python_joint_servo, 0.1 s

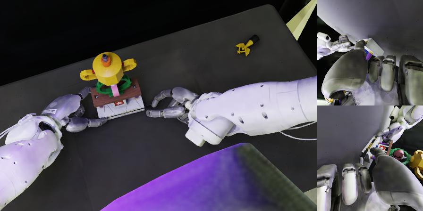R joints 86 -38 -36 92 -8 -38 -7, 468 -66 32, 25 83 -50, -57 54 62, 37, tips -32 -72 202, -27 -116 199, -14 -76 99, 6 -79 90, 22 -88 79. L joints 81 -27 -40 56 -49 -17 22, 532 78 20, -6 -64 -77, 100 -10 1, 70, tips -54 58 199, -52 142 199, -18 73 100, 1 74 93, 22 80 85. Camera 187 29 789, 35 -14 -93, -37 -93 0
right.servo_j([1.495, -0.655, -0.623, 1.607, -0.141, -0.665, -0.119])
right.gripper.move(0.037)
right.move_thumb(-0.032, -0.072, 0.202)
right.move_index(-0.027, -0.116, 0.199)
right.move_middle(-0.014, -0.076, 0.099)
right.move_ring(0.006, -0.079, 0.090)
right.move_little(0.022, -0.088, 0.079)
left.servo_j([1.414, -0.479, -0.691, 0.986, -0.859, -0.290, 0.383])
left.gripper.move(0.070)
left.move_thumb(-0.054, 0.058, 0.199)
left.move_index(-0.052, 0.142, 0.199)
left.move_middle(-0.018, 0.073, 0.100)
left.move_ring(0.001, 0.074, 0.093)
left.move_little(0.022, 0.080, 0.085)

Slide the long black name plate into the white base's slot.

right.servo_j([1.491, -0.643, -0.619, 1.601, -0.138, -0.670, -0.121])
right.gripper.move(0.039)
right.move_thumb(-0.032, -0.073, 0.202)
left.gripper.move(0.027)
